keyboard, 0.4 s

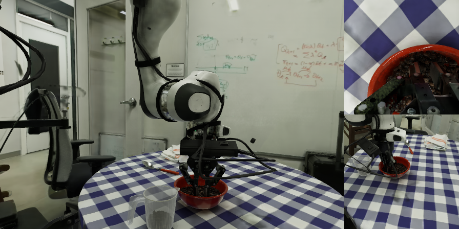R 88 278 554, 0 100 0, -99 0 11, 20. Camera 323, 0 9 100, 100 -2 0

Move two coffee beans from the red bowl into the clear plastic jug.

> a1 f14 x1
